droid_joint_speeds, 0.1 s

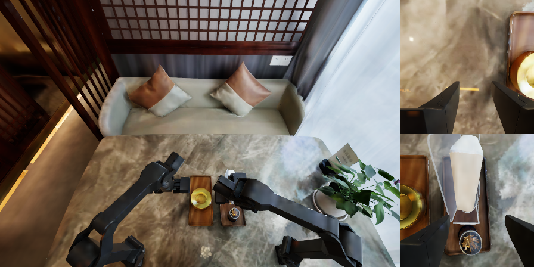R joints 59 84 74 -72 24 59, 202 -109 169, 41 -10 -91, -6 -100 8, 58. L joints -32 81 67 -66 -5 -31, 239 179 137, 19 -2 -98, 0 -100 2, 34. Camera -42 61 877, 63 -2 -78, -1 -100 2

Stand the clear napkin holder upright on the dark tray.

[0.01, -0.06, 0.02, -0.03, 0.00, 0.06, 0.32, 0.00, 0.00, 0.00, 0.00, 0.00, 0.00, 0.59]
